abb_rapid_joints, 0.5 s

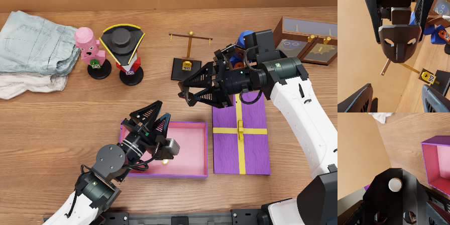R joints 12 93 78 -51 -62 45, 314 -33 257, 2 90 -43, -31 -41 -86, 54. L joints -38 53 16 35 0 59, 266 43 245, 79 -61 -3, -34 -40 -85, 47. Camera 34 33 899, 33 -1 -94, -2 -100 0
T_ROB_R: MoveAbsJ [11.6,93.4,78.2,-50.9,-62.0,44.7], vmax, fine, tool0;
T_ROB_R: g_MoveTo 53.5;
T_ROB_L: MoveAbsJ [-37.6,53.5,16.3,35.0,-0.4,58.8], vmax, fine, tool0;
T_ROB_L: g_MoveTo 46.9;

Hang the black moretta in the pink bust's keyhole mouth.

T_ROB_R: MoveAbsJ [11.5,93.8,80.8,-52.3,-63.5,45.8], vmax, fine, tool0;
T_ROB_R: g_MoveTo 13.0;
T_ROB_L: MoveAbsJ [-38.1,54.8,18.9,35.1,0.5,59.4], vmax, fine, tool0;
T_ROB_L: g_MoveTo 45.6;
